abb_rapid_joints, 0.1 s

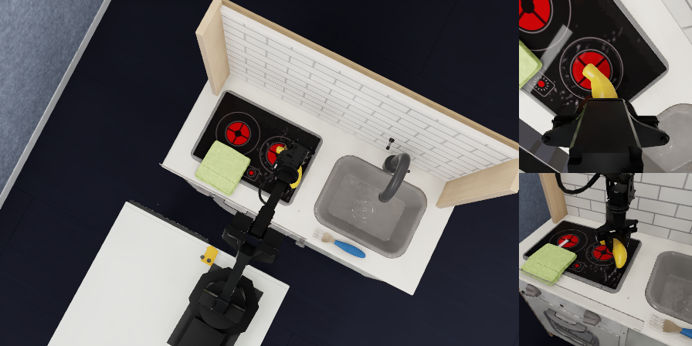R joints 3 32 7 4 51 -49, 373 25 54, -1 0 -100, 76 -65 -1, 30. Camera 147 0 1445, 11 6 -99, 50 -86 1
MoveAbsJ [3.3,31.7,6.5,3.8,51.5,-49.2], vmax, fine, tool0;
g_MoveTo 30.5;

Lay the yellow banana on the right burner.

MoveAbsJ [6.6,32.3,5.1,3.8,51.8,-40.9], vmax, fine, tool0;
g_MoveTo 6.0;
